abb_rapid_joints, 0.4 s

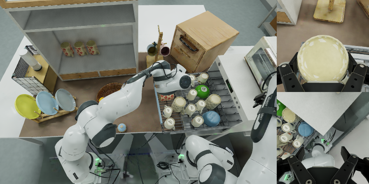R joints -34 -46 -10 -115 -9 69 4, 137 -585 431, -1 0 -100, -73 -68 1, 88. L joints -57 26 -5 -80 44 117 -86, 515 -197 219, 64 11 -76, 17 -99 0, 80. Camera -89 18 1090, 49 -2 -87, -5 -100 0
T_ROB_R: MoveAbsJ [-33.8,-46.4,-10.5,-115.3,-8.8,68.7,3.8], vmax, fine, tool0;
T_ROB_R: g_MoveTo 87.9;
T_ROB_L: MoveAbsJ [-56.5,26.4,-5.1,-79.7,44.1,117.0,-85.7], vmax, fine, tool0;
T_ROB_L: g_MoveTo 80.3;

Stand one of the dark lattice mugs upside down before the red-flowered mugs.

T_ROB_R: g_MoveTo 88.0;
T_ROB_L: MoveAbsJ [-55.9,25.7,-5.3,-79.9,43.9,117.0,-85.1], vmax, fine, tool0;
T_ROB_L: g_MoveTo 39.4;
